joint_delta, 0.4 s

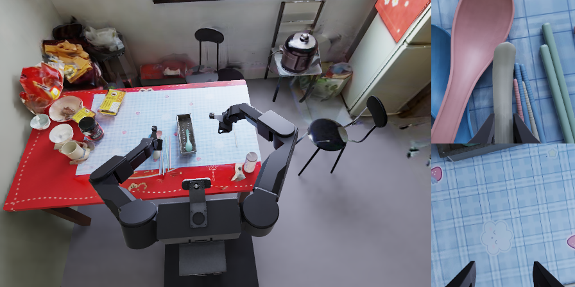R joints -83 29 101 -60 -75 46 42, 550 -122 155, 7 42 -91, 98 -17 0, 43. L joints 53 -39 -77 73 75 24 -44, 558 258 15, 43 -8 -90, -16 -99 1, 14. Camera -181 -47 1259, 50 -3 -87, -8 -100 -1

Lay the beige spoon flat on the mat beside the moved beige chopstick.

R500500500500500500500501 L506489503518501505485495
